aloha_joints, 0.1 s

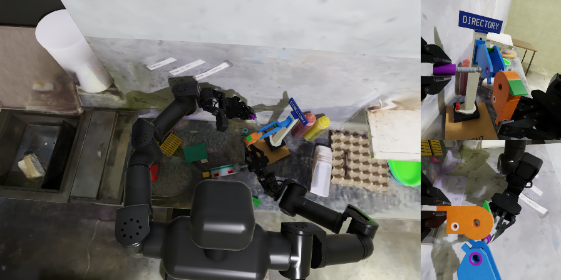R joints -17 -68 71 -124 -39 -24 -32, 402 -118 256, 86 51 -1, 51 -86 -1, 8. L joints -71 14 -77 -47 -3 -52 -36, 522 -121 319, -3 -90 -43, -26 42 -87, 19. Camera 37 29 1284, 34 2 -94, 8 -100 1
[-1.239, 0.244, -1.343, -0.821, -0.050, -0.906, -0.628, 0.18, -0.299, -1.181, 1.245, -2.169, -0.674, -0.424, -0.564, 0.07]

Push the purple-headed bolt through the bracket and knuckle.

[-1.239, 0.244, -1.343, -0.822, -0.050, -0.906, -0.628, 0.00, -0.301, -1.189, 1.242, -2.167, -0.683, -0.429, -0.556, 0.00]
